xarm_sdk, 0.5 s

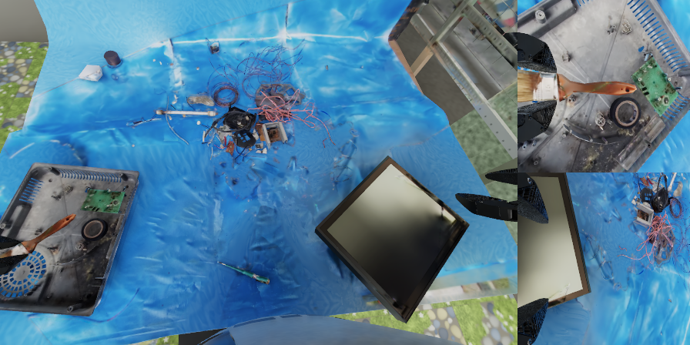R 270 -451 291, 53 19 -83, 39 -92 4, 92. L 240 569 66, 27 -32 -91, -76 -65 0, 36. Camera 148 42 679, 40 -12 -91, -9 -99 9
right.set_servo_cartesian([269.8, -450.6, 290.9, 176.9, -34.1, 24.8])
right.set_gripper_position(850)
left.set_servo_cartesian([239.5, 568.8, 65.5, 179.8, -24.5, -49.7])
left.set_gripper_position(332)

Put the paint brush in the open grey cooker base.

left.set_servo_cartesian([238.1, 572.5, 33.9, 179.6, -24.3, -49.6])
left.set_gripper_position(0)
